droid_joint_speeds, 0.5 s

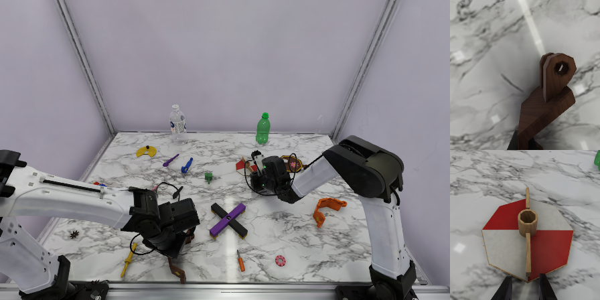R joints 36 123 55 35 10 7, 436 -124 19, 78 34 -52, 40 -92 0, 20. L joints -70 91 51 -43 -10 -46, 127 147 38, 22 -5 -98, -38 -93 -4, 7. Camera -174 1 659, 77 -1 -64, 0 -100 1

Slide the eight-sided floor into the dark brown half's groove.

[-0.01, 0.05, 0.05, 0.00, 0.00, 0.00, 0.79, 0.00, 0.00, 0.00, 0.00, 0.00, 0.00, 1.00]
